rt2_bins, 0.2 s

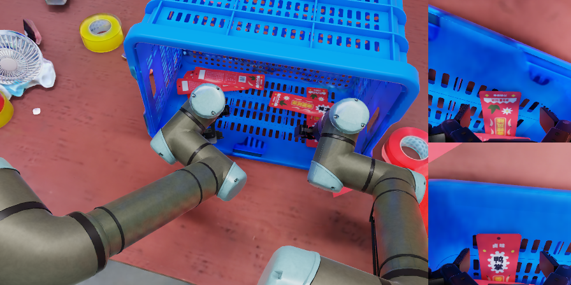R 867 -255 65, 42 5 -91, -11 99 0, 88. L 849 86 72, 46 20 -87, -41 91 -1, 88. Camera 218 -114 965, 52 13 -84, 25 -97 0

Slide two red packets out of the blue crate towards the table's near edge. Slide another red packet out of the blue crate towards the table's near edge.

0 127 128 128 128 128 128 0 131 127 126 128 128 128 0
